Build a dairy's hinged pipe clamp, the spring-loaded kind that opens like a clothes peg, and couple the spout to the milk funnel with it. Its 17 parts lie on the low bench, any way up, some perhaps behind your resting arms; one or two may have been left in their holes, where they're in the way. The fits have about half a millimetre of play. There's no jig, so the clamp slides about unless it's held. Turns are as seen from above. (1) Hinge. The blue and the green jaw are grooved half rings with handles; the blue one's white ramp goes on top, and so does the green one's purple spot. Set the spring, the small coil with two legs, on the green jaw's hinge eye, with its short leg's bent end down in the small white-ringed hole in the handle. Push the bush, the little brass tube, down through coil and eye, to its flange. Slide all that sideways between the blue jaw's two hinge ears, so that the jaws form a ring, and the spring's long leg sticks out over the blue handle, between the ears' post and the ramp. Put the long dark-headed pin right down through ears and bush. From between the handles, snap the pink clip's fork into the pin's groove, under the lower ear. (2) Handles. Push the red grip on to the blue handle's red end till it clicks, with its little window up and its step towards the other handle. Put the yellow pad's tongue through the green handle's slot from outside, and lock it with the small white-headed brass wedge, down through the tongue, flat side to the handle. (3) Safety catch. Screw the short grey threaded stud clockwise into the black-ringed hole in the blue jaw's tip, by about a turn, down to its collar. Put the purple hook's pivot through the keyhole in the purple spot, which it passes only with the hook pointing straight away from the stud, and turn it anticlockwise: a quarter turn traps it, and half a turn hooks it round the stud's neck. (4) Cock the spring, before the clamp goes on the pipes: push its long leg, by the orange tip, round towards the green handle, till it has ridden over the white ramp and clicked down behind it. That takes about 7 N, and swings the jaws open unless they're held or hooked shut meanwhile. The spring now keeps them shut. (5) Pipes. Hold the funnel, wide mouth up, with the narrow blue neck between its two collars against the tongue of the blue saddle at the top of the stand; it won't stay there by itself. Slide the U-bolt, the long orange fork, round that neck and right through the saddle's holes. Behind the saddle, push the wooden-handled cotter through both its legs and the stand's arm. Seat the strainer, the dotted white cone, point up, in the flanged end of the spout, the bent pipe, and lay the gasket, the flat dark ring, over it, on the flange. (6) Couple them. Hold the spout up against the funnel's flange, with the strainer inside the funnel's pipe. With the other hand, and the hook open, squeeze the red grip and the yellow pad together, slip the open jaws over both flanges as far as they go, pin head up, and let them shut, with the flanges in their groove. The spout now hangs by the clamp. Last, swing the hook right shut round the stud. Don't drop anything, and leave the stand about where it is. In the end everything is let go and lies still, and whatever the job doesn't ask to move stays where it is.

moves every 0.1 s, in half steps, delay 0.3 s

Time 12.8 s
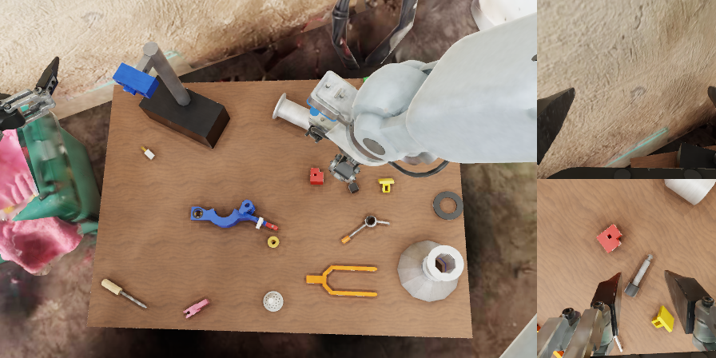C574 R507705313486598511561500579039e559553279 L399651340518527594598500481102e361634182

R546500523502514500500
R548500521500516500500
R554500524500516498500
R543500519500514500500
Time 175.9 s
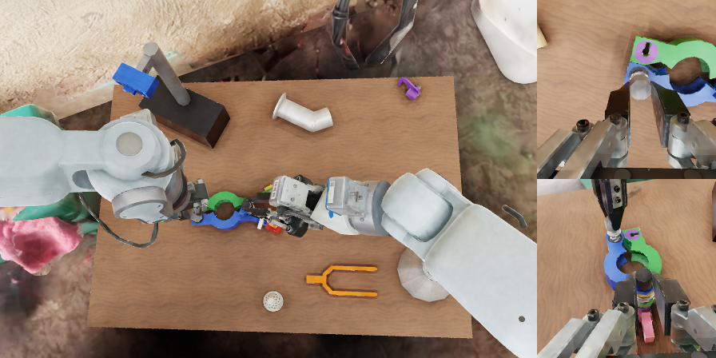C574 R464709298417553516518500598015e568614226 L445710292500600500597500523017e361602288

L498506498500608500490e514470521
L498506500500608500490e518466523
L498506498500604500490
L498506500500606500490
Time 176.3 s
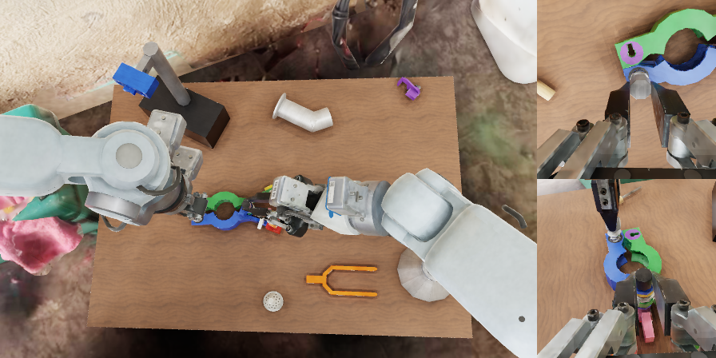C574 R464709298417553516518500598014e568614226 L445710292501600500590499456017e363595292

L498504500500606502490e624348573
L494506500502612504490e624372551
L494504500502610502490
L496504500500606500490
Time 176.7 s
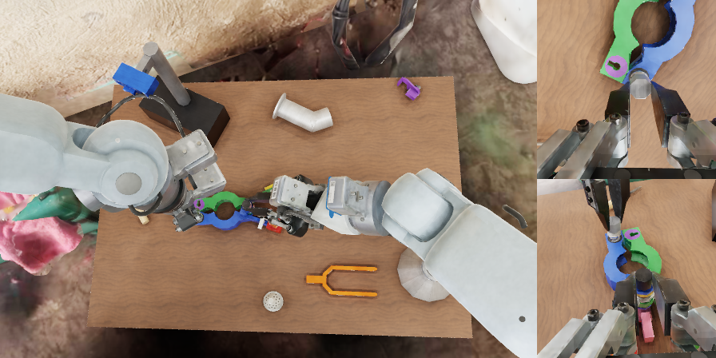C574 R464709298417553516518500598014e568614226 L444710292501600499521499402016e377577301

L496504498500608500490
L496504500500608500490
L496504500500608500490e516494499
L498504498500606500490e492510501
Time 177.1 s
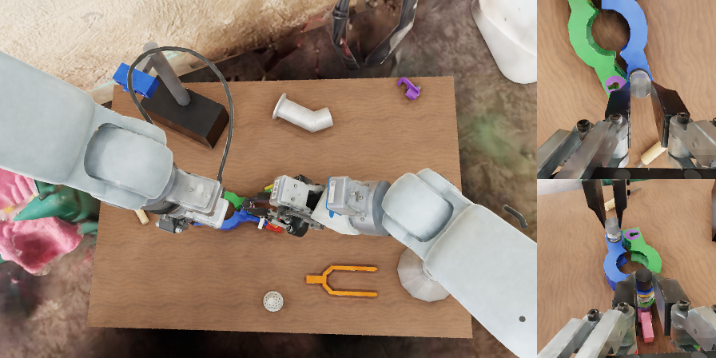C574 R464709298417553516518500598014e568614226 L444711292500600499452500412016e393562305

L500504498500604500490
L500504498500604502490
L498504498500606502490e492510501
L500504498500604500490e488510501
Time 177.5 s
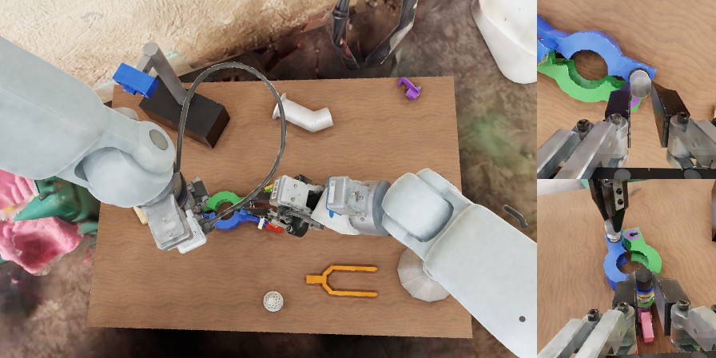C574 R464709298417553516518500598014e568614226 L444711293500600500401500485016e399559305

L500504496498602500490
L498502496498604500490
L498502498500606500490e492506501
L498502498500604500490e488510501
